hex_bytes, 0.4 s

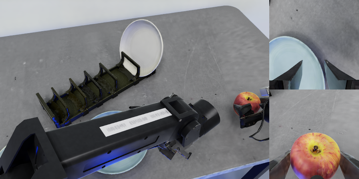R 329 542 403, -28 58 76, 94 1 34, 70. L 46 554 306, -21 85 48, 77 45 -45, 34. Camera 617, 0 76 65, 100 0 0

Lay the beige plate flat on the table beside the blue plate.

8008008008008008005D9A3F6E897279CB326FB9E3
